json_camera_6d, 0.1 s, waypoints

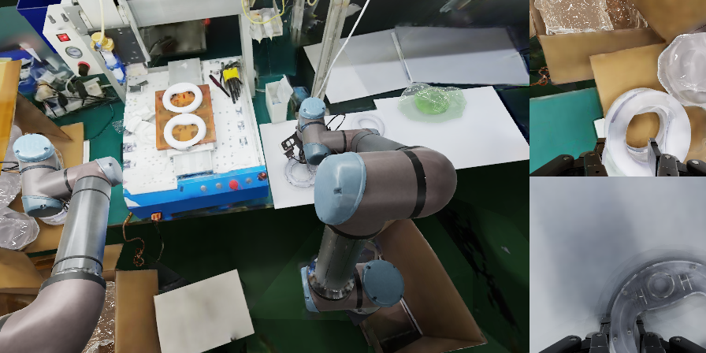R 145 -73 1155, 0 42 91, -13 90 -42, 27. L -665 64 963, -36 43 83, -93 -22 -29, 46. Camera 1033, 0 -42 -91
{"right": {"position": [0.145, -0.073, 1.155], "rotation": [0.992, 0.114, -0.052, -0.126, 0.899, -0.420], "gripper": 0.027}, "left": {"position": [-0.665, 0.064, 0.963], "rotation": [-0.061, 0.876, -0.478, -0.933, -0.221, -0.286], "gripper": 0.046}}

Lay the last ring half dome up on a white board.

{"right": {"position": [0.145, -0.081, 1.140], "rotation": [0.992, 0.112, -0.053, -0.124, 0.899, -0.420], "gripper": 0.000}, "left": {"position": [-0.665, 0.064, 0.962], "rotation": [-0.068, 0.878, -0.475, -0.931, -0.227, -0.285], "gripper": 0.046}}
